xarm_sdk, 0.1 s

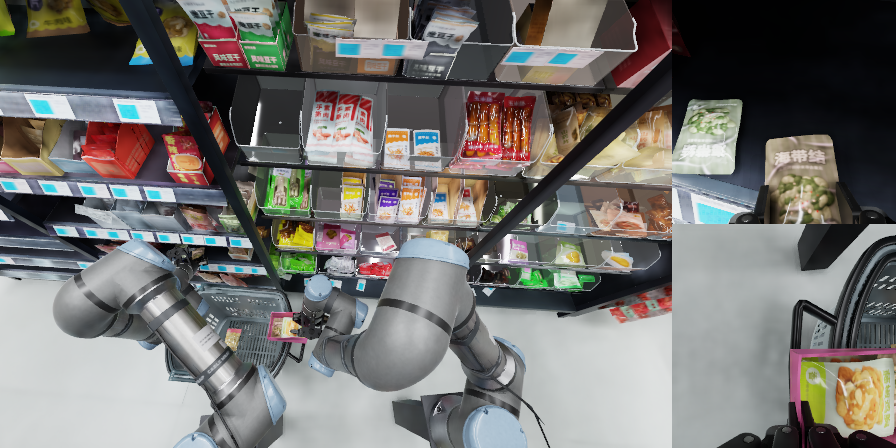R 322 97 549, -15 17 -97, 13 98 15, 5. L 655 585 492, 68 10 -73, 15 -99 0, 48. Camera 114 27 1622, 51 -5 -86, -7 -100 1
right.set_servo_cartesian([322.1, 97.0, 549.2, 171.4, -9.9, 173.7])
right.set_gripper_position(45)
left.set_servo_cartesian([654.6, 585.5, 492.2, -179.9, -43.3, 8.3])
left.set_gripper_position(469)

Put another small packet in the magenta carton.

right.set_servo_cartesian([321.9, 96.9, 549.2, 171.4, -9.9, 173.7])
right.set_gripper_position(0)
left.set_servo_cartesian([566.0, 563.8, 508.1, -180.1, -42.2, 8.1])
left.set_gripper_position(293)
